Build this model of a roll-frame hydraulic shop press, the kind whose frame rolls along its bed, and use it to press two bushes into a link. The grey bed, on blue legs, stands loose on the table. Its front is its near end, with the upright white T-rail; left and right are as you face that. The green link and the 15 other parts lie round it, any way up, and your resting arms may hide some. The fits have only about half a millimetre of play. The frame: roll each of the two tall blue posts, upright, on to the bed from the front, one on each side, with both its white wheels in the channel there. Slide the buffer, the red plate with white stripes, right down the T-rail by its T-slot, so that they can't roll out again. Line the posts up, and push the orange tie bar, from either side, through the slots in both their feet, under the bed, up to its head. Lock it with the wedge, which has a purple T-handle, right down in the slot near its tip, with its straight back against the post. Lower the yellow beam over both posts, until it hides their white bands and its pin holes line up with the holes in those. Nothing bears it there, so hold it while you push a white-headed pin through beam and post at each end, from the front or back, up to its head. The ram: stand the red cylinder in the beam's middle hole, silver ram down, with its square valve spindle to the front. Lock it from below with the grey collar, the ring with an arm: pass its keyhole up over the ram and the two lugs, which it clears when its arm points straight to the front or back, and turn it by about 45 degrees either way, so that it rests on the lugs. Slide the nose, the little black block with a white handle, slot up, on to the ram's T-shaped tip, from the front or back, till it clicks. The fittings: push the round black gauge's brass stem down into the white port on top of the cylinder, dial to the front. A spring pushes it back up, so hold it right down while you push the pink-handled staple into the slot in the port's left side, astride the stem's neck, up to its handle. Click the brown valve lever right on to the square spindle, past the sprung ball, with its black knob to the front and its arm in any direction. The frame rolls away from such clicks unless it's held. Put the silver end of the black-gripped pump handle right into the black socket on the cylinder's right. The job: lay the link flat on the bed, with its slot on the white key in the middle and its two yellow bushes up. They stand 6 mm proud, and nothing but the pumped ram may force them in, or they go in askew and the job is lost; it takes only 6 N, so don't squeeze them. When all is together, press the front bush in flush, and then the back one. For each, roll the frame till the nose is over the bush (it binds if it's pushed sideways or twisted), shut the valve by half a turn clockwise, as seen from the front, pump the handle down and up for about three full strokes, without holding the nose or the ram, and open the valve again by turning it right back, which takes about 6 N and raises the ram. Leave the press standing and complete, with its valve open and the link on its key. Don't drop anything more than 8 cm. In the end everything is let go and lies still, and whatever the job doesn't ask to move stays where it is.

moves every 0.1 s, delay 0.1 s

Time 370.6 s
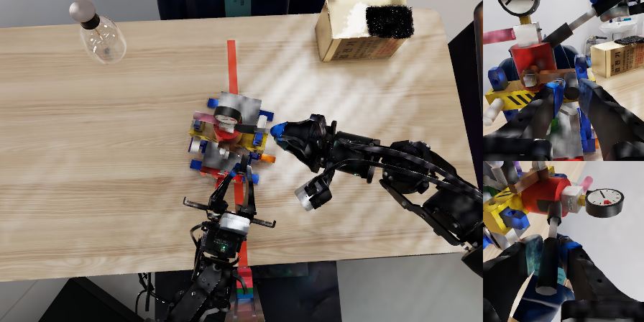C577 R515633295416537540469407521014e588594233 L504644285528481594595518475012e461626201

R504519498504501520490 L499503500
R502518499504501518490 L499503500
R501517499504500516490 L498502500
R499515499503500513490 L498503500
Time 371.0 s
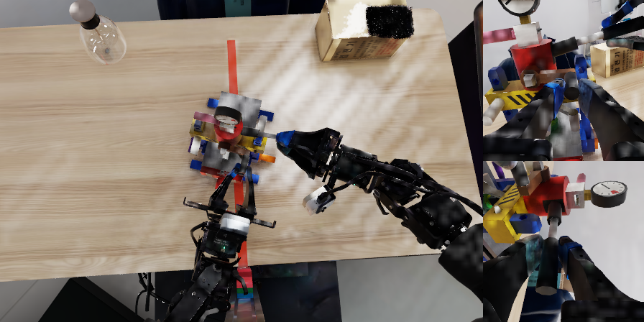C577 R516639294410511542495401515014e584602232 L504644285528481594595518475012e461626201

R498513499503500511490 L499503500
R499505499500500501490 L499502500
R498498500497500493490e506496494 L499502500
R500492501495500487490e514487492 L499503500
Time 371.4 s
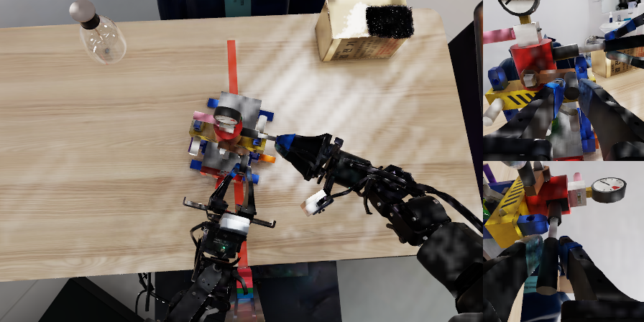C577 R516641294409502542504401512014e580606233 L504644285528481594595518475012e461626201

R499489499495499485490 L499503500
R498484500496500483490 L499503500
R498482501496499481490 L500503499
R496481502496499480490 L500503499
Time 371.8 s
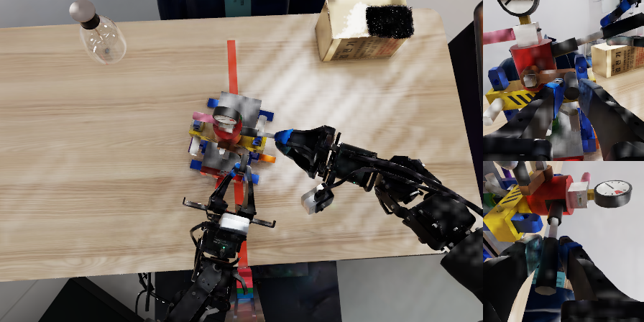C577 R516637294412524541483404520014e585600231 L504644285528481594595518475012e461626201

R495481503496499480490 L500503500
R494482504497500482490 L500503500
R494483504497500483490 L500502500
R493486504498499487490 L500503499
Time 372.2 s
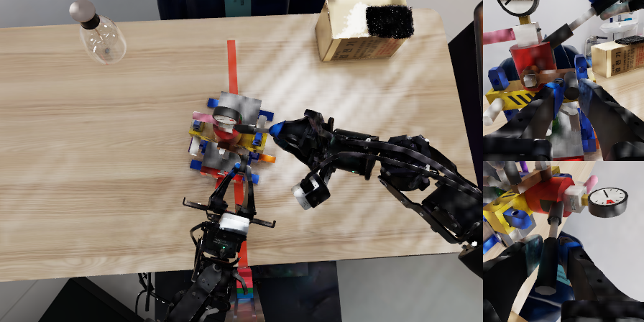C577 R514631295422549538458413527014e587594234 L504644285528481594595518475012e461626201

R492488504499499489490 L499503500
R497496502501499498490 L499502500
R503503501503500506490 L499502500
R506508499504500513490 L500503499
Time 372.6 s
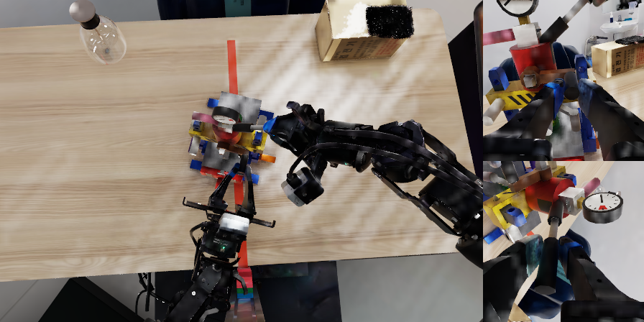C577 R512629295427557537450418527014e587593237 L503644285528481594595518476012e461626201

R507513497504500515490 L500503499
R506516497504500517490 L500503500
R505518497504501519490 L499503500
R504519497504501520490 L500503500
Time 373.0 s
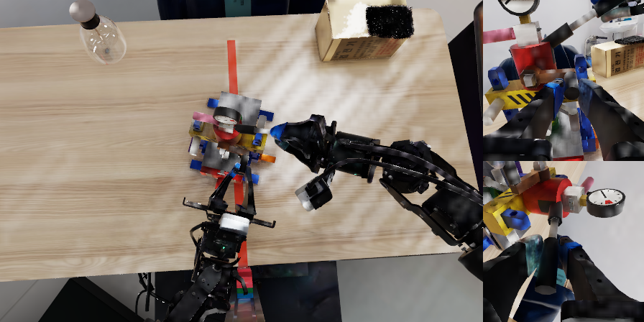C577 R515633295416537539469407521014e587596232 L504644285528481594595518475012e461626201

R503520498504500519490 L500503500
R501519498503500518490 L500503500
R500518498503500516490 L499502500
R499516499503500513490 L499502500
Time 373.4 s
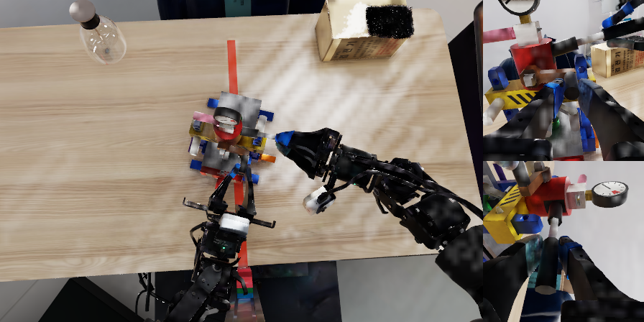C577 R516639294409512541494401515014e583603231 L504645285528481594595519475012e461626201

R499514499502500511490 L500502500
R499504500500500502490 L500502500
R499496502498501493490 L499502500
R500491503496501486490 L499502500
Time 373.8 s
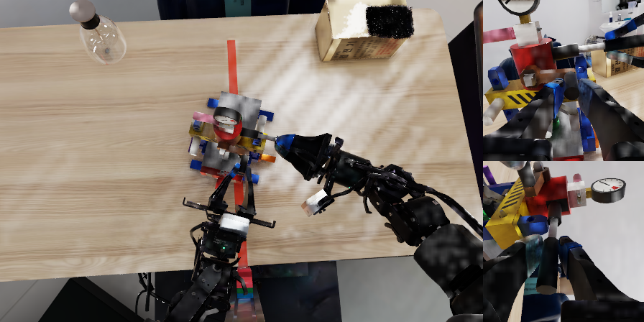C577 R516641294409501541504401513014e579607232 L504645285528481594595519475012e461626201

R500487501496500484490e516483494 L500503500
R499483502496500483490e515481496 L500503500
R497483501495500482490 L500502500
R497481503496500481490 L500502500
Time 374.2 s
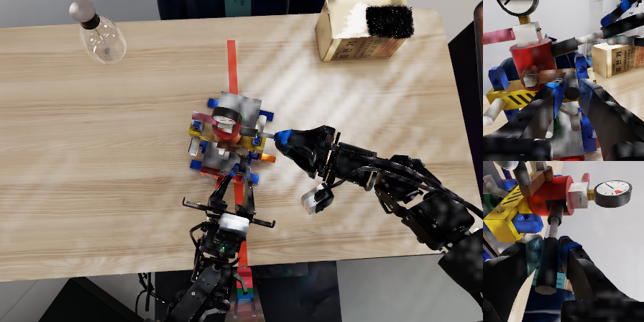C577 R515637294412525541483404520014e585601231 L503645285528481594595519476012e461626201

R495481504496499480490 L500503500
R494482504497499482490 L500503500
R493483504497499483490 L500502500
R493486504498499487490 L500502500
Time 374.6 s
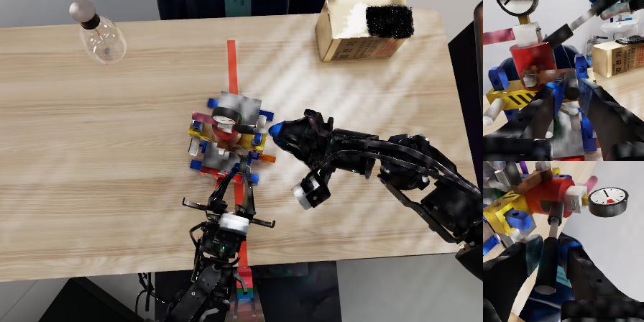C577 R514631295421549537458413527013e587595234 L503645285528481594595518475012e461626201

R493487504499499489490 L500502500
R494491503501500495490 L500502500
R496494503 L500502500
R498497503 L500502500
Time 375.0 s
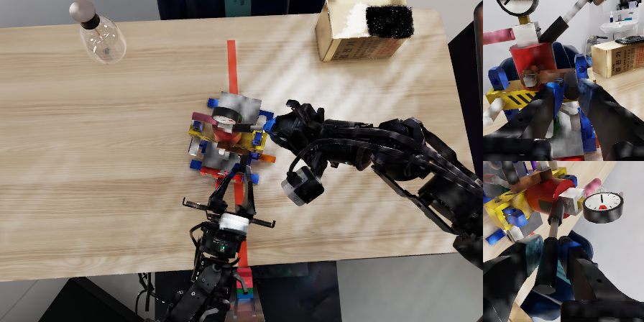C577 R512629295428560535448420530013e586594237 L503645285528481594595518475012e461626201

R498497502 L500503500
R498496502 L500503500
R498497503 L500502500
R498497502 L500502500
R499497502 L500503500
R499498502 L500503500
R499499501 L500503500
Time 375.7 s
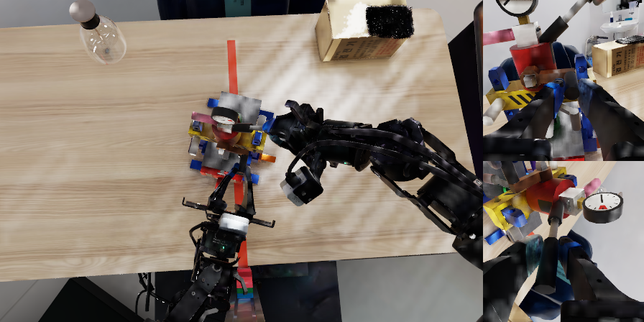C577 R512629295428560535447420529013e586594237 L503644285528481594595519476012e461626201

R503503500501500504490 L500502500
R507507499503501507490 L500502500
R509511497503501512490 L500503500
R510514496502500514490 L500503500
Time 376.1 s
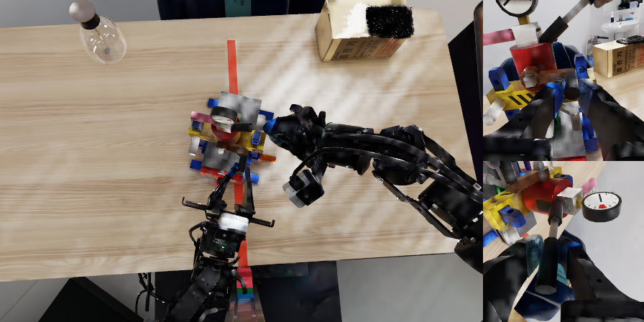C577 R512630295424553538453415525013e587595235 L503644286528481594595519476012e461626201

R509517496502500517490 L500503500
R507520495503501518490 L500502500
R506521495503501519490 L500502500
R505522495502500519490 L499503500
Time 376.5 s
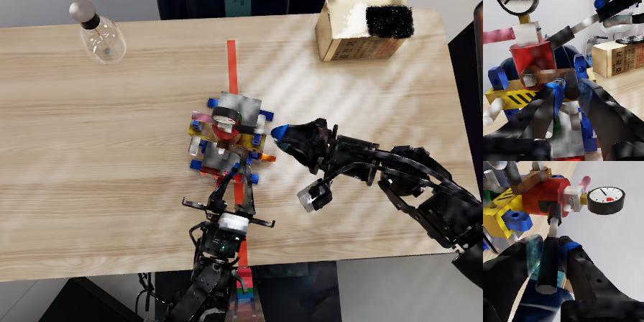C577 R515634295413530540475405518013e586598231 L503644285528481594595518476012e461626201

R504521497502500517490 L499503500
R503519498502501516490 L500503500
R502517498501501513490 L500503500
R501515498500500511490 L500502500
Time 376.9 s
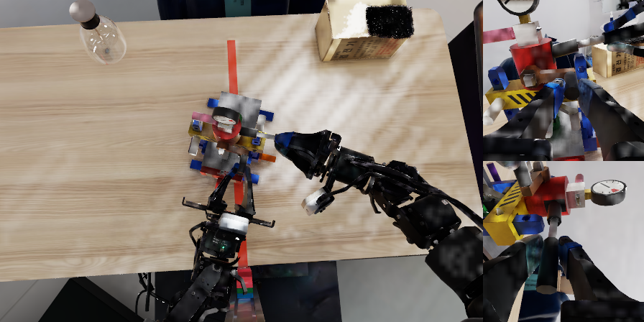C577 R516640294409506541499401512013e581606231 L503645285528481594595518476012e461626201

R501507498498500501490 L499502500
R501500498496500492490 L499502500
R501495498493500486490 L500503500
R502490499494500485490e516483493 L500503500
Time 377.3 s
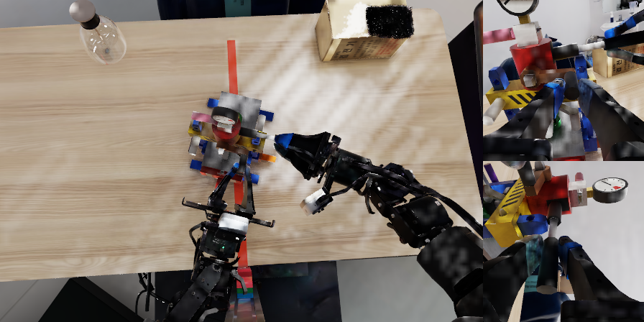C577 R516641295409506542499401513013e580607231 L503644285528481594595519476012e461626201

R500486500494499482490e515481496 L500503500
R499485499494499481490 L500503500
R498484500494500480490 L500502500
R497484501494500480490 L500502500
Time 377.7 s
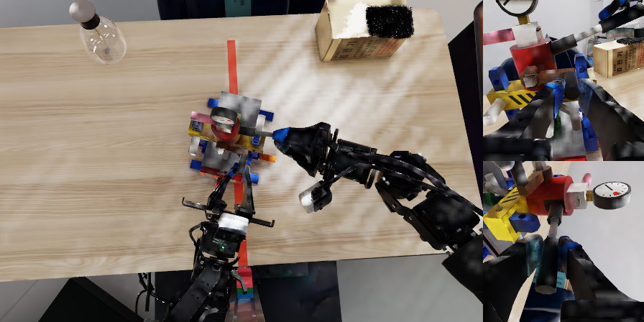C577 R515636295414531540476405521013e585600231 L503645286527481594595519476012e461626201

R496485502495499481490 L500503500
R496486502496499482490 L500503500
R495488502497500486490 L500503499
R495490503498500489490 L500502500
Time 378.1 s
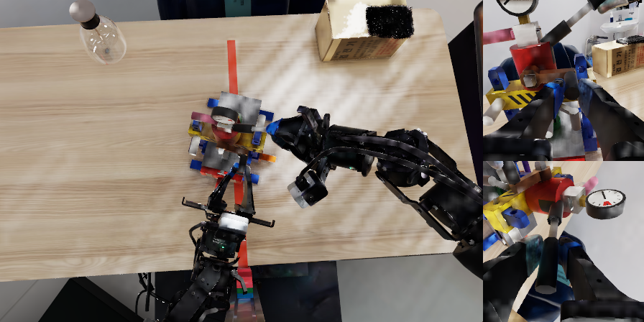C577 R513630295425555537452417527013e586596235 L503645286528481594595518476012e461626201

R497494502499500494490 L500502500
R500497502 L500502500
L500503499
L500503499
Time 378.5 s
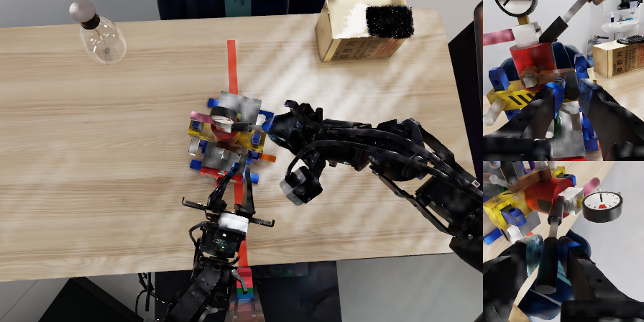C577 R512629295428559536448420528013e585595237 L503644286527481594595519476012e460626201

L500503499
L500503499
L500503500
L500503499
R501500500500500500514 L501495500
R501500500500500500513 L502487500
R500500499499500500510 L501485500
R500501499 L500484500
R500501499 L499483501504500500490
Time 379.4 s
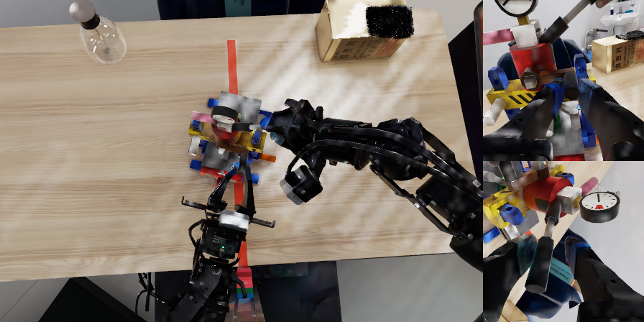C577 R512628296428559536448419527025e586595237 L503644286528487595595518475012e459625200

Re503492502 L498482502504500500490
R501502499e503491503 L496480502505500499490
R502502499 L495479502506500499490
L493478504506500499490
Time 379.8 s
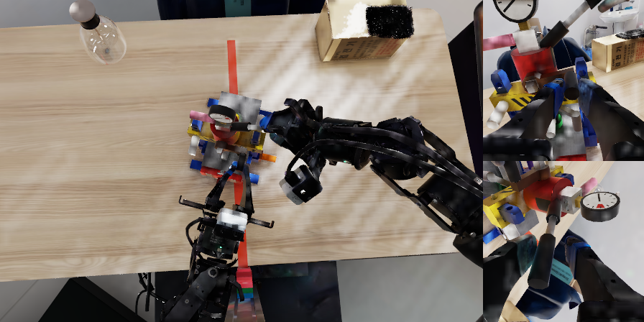C577 R512628296428559536448419528025e586594238 L502642286528488595595518474012e457625199

L490477506505500499490
L484477508505499499490
L480478509505498499490
L478484510504497500490
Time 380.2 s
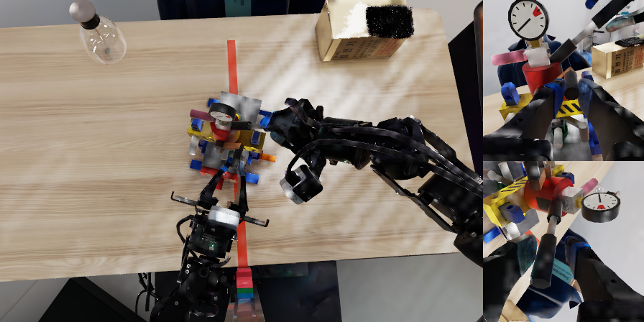C577 R512628296428559536448420528025e586593238 L500636286530486594594517472012e454624198

Re502492503 L477489510503497500490
Re503491503 L477495509502497500490
L473498510503496501490
L470501511503494501490
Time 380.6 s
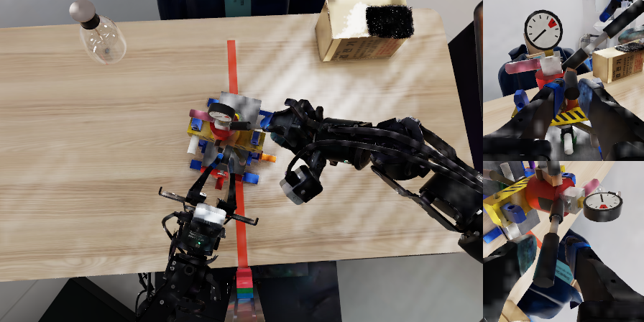C577 R512628296428560536447420528025e587591239 L496634287533484593594517469012e450623198

L469504512502493501490
L468509513500493502490
L468513514499493502490
L469518513497493503490
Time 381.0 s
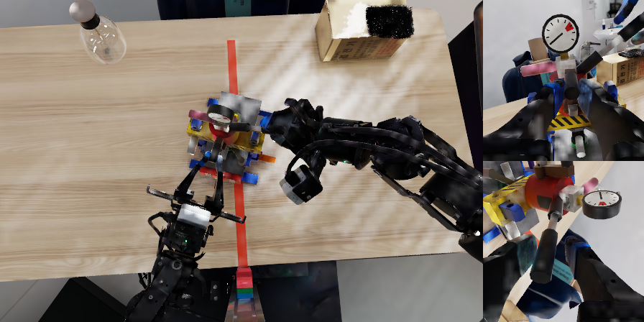C577 R512628296428559536448420528025e587591239 L489633288533478592594517471012e448622199

L474522510496494503490
L482522506497497502490
Re502493502 L489516503
Re502493502 L492514502
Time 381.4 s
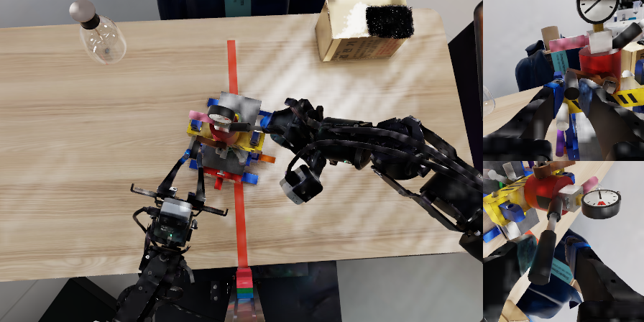C577 R512628296428559536448419528025e587591239 L482640291529483594595518474012e447623200

L493512502
L496507501
L498503500
L500502500
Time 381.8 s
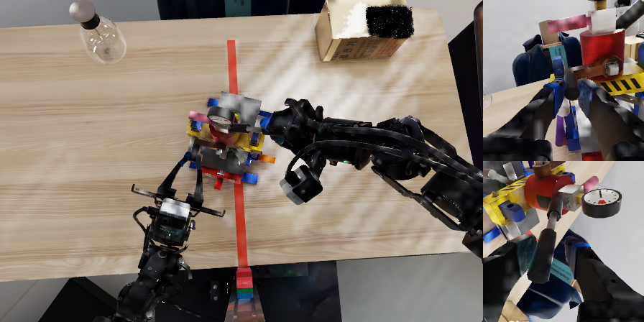C577 R512628296428559536447420528025e587589240 L482645291530483594595518473012e448623202

L501502500
L502502500
L503503500
L503503500
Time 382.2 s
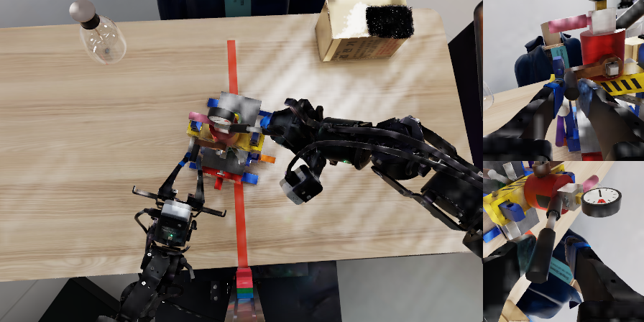C577 R512628296428559536447420528025e587589240 L482645291529482594595518475012e449623202

L504503500
L505501502
L505498504
L505496505
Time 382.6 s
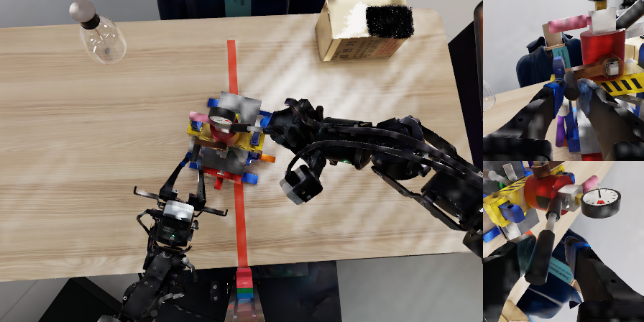C577 R512628296428559536447420528025e587589240 L482645291527482594595519476012e449624202

L504496504
L504497502
L504497501
L503497501
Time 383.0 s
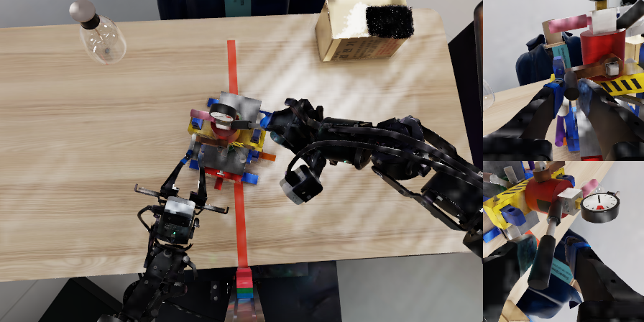C577 R512628296428559536448420528025e587589240 L482645292527483595595518476012e449624202

L503497501
L503497501
L503497501
L502497500
L501497500
L501498500
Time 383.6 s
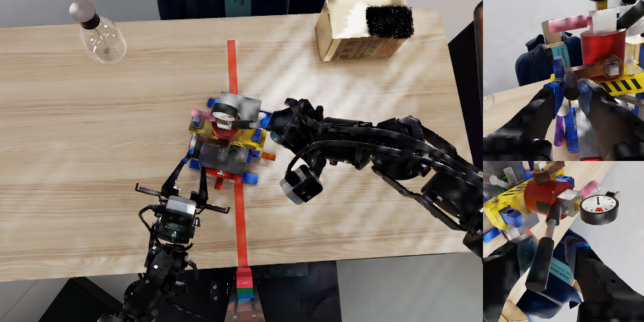C577 R512628296428559536448420528025e587589240 L483644292527483595595518476012e449624202

L501498500
L501498500
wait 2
L500491501
L499483503501502499490
L500483501
L500487498502501501490
L503486497
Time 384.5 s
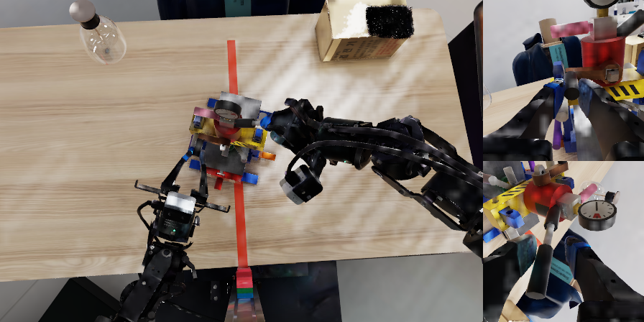C577 R512628296428559536447420528025e587589240 L484642292528486595595517474012e448623201

L505484497503501500490
L507483496504501499490
L508483496504501499490
L509485496
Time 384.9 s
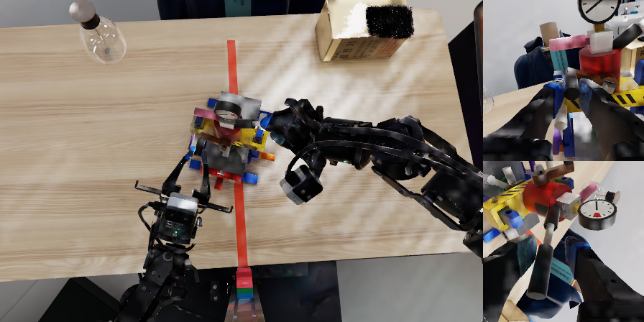C577 R512628296428559536447420528025e587589240 L485638292528486595595518475012e447623200

L511487496
L513488495
L513490495
L513493495
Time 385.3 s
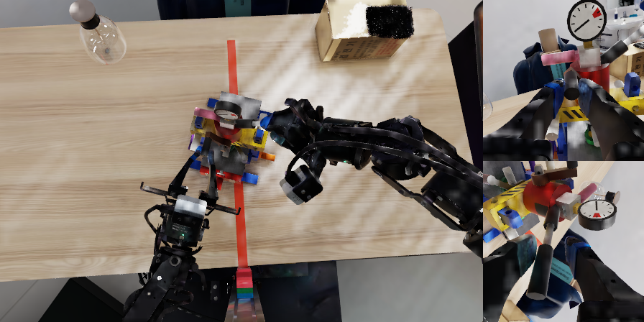C577 R512628296428559536447420528025e587589240 L488635291528484595595519475012e448623199

L513495494
L512497495
L509499496
L506501497
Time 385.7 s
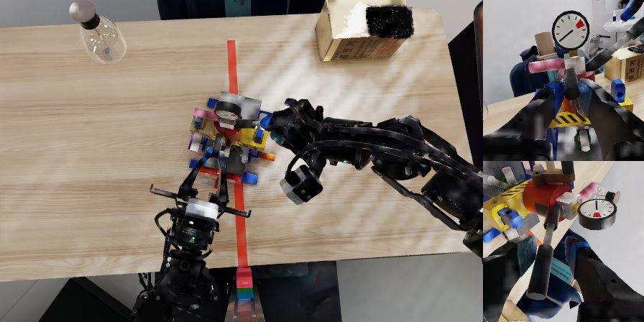C577 R512628296428559536447420528025e587589240 L493633289528483595595518475012e450623199

L504503498
R504505508500501502500 L502503503
R508508517501502504500 L500502508
R509507519501502503500 L502503511
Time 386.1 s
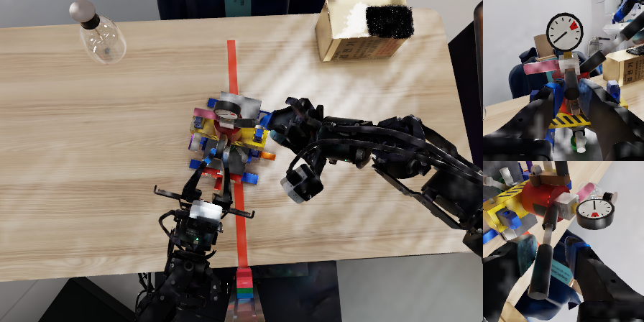C577 R512628297427557536450418527025e587589240 L494633289528482594595518475012e451624199

R507503516 L503503513
R504501514 L503502515
R504500514 L503503515
R502501510 L502503511
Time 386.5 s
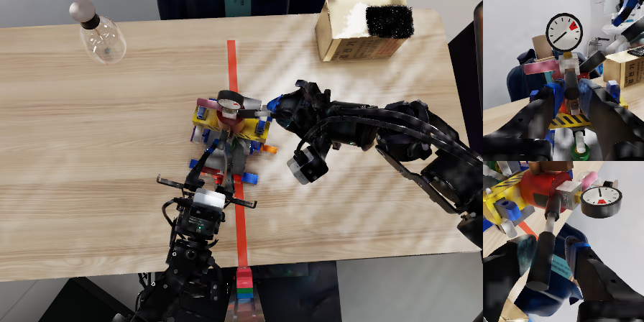C577 R515629304426556538451417528025e585590242 L495633294529482594595519475012e453625203

R501501507 L501503509
R501501506 L501502509
R502501507 L501502509
R502501506 L500503507
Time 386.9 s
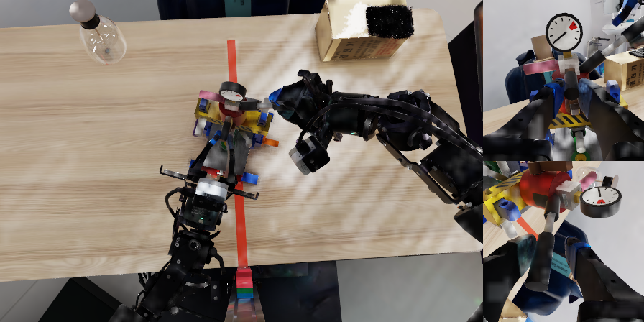C577 R515629307426556538452417528025e584590244 L496633297529482594595519475012e454626206

R501501506 L500503507
R501501506 L501503508
R501501504 L500503507
R500501502 L499503504
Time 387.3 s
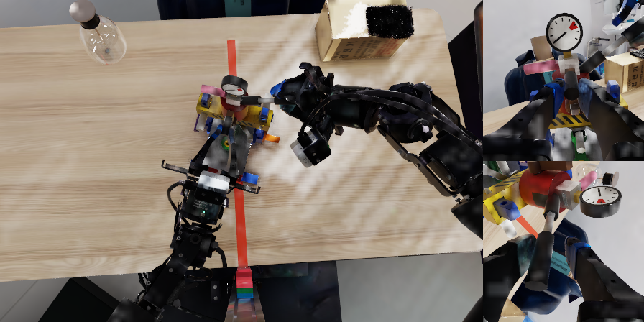C577 R516629309426556539452417528025e583591245 L497633300529482594595519474012e455626207

L499503502
L499502501
R499502499 L498502501
R499502499 L499502501
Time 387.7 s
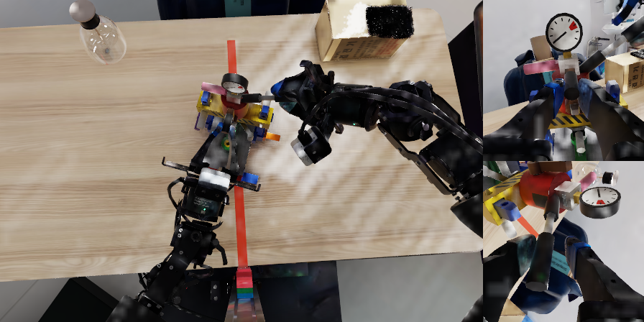C577 R516629310426556539452417528025e583591245 L497633300529482594595519474012e455626208

hold
hold
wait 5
R500500500500500500476 L504501498
R500500500500500500476 L508501496500499500490
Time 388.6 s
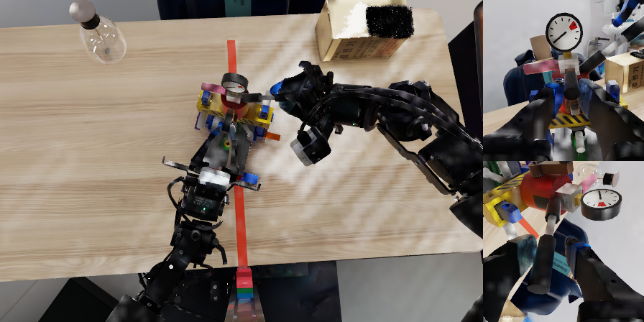C577 R516629310426556538451417527014e583591246 L497633301529482594595518475012e455626208

R500500500500500500487 L510503495
R500500500500500500488 L512504494
R500500500500500500488 L511505495
L509504496
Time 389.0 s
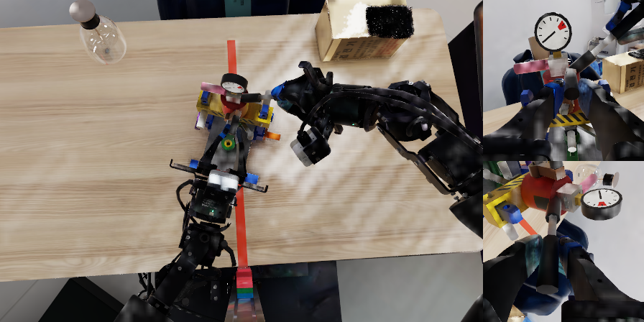C577 R516629310426556538451417527014e583591246 L500634300528482594595518475012e457626208

L508506497e502501504
L508507497e502501505
L507508497
L506508498
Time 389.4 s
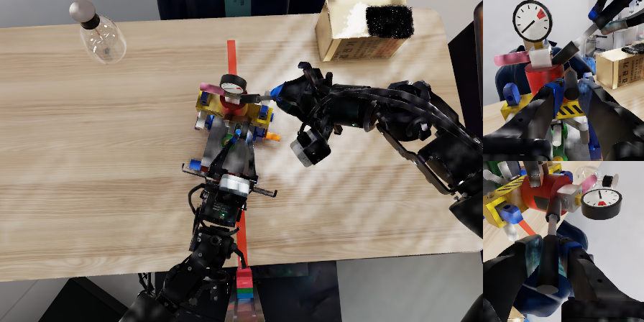C577 R515629309426556537451417527014e583591246 L504638298529484594595518474012e459627210

L504508499
L502508499
L501503500
L501501500
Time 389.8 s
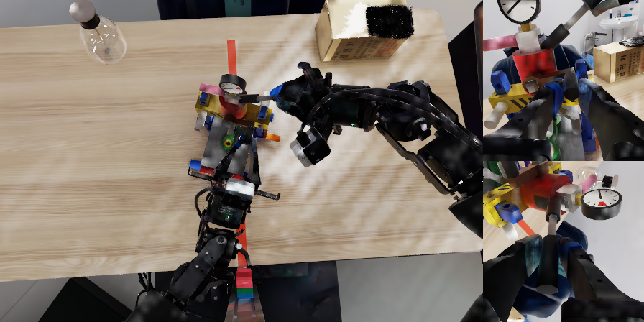C577 R515629309426556537451417527014e583591246 L506643298529485595595518474012e462627211

L501500500503500499490
L501501500
hold
L500502501
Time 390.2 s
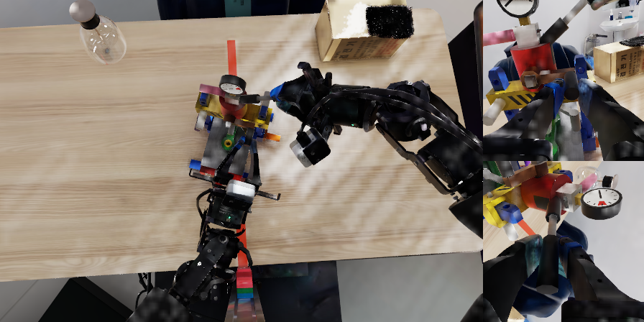C577 R515629309426556537451417527014e583591246 L506644298529483594595518475012e463627212

L499504501
L499505501e497500507
L499505500e496500506
L498504500
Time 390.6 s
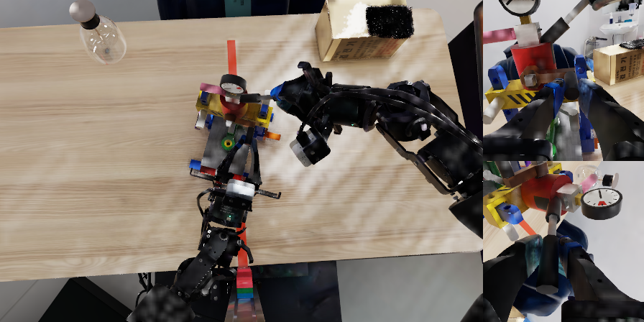C577 R516629310426556538451417527014e583591246 L506644298528481594595517475012e463627213

L497504500
L497504500
L497504500
L497504500
L498503499
L498503500
L497503500
L497503500
R502501500500500501490 L498503500
R503502500501500503490 L498503500
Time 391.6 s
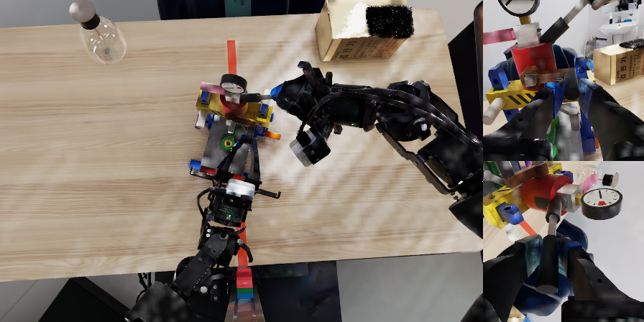C577 R516629310426556538451417527014e583591245 L506644298529481594595518474012e462627214

R506507499503501509490 L498503500
R508512498503501513490 L498503500
R509518497503501516490 L498503499
R507519497504501518490 L498503500
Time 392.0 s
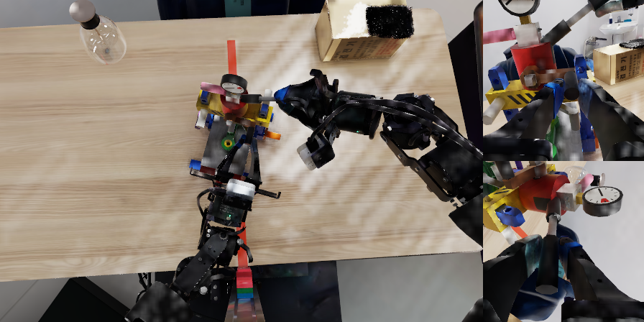C577 R517631309419543539463410523014e583594243 L507644298529481594595518474012e462627214

R506521497504501519490 L498503500
R506521498504501519490 L498503500
R504520498503501517490 L498503500
R502519498503501515490 L498503500
